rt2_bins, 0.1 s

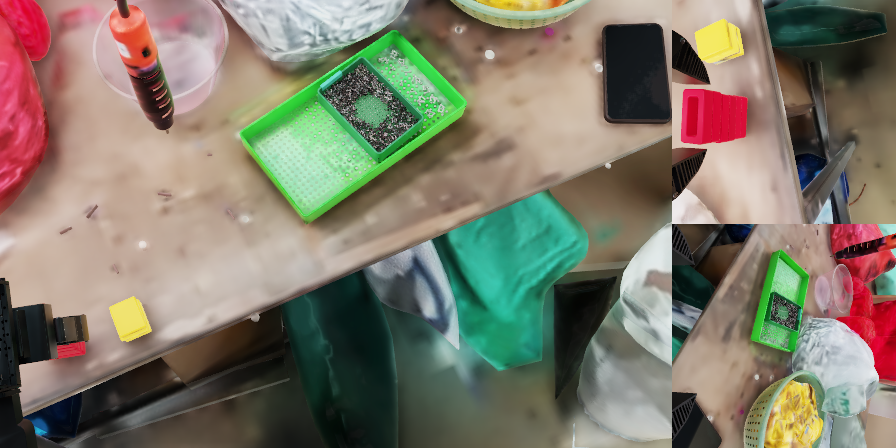R 263 -438 234, 75 32 -58, 38 -93 -1, 94. L 512 208 71, 22 -10 -97, 41 91 0, 55. Camera 172 54 986, 28 -19 -94, -55 -84 0

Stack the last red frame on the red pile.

0 128 128 128 128 128 128 0 128 128 132 128 128 128 105
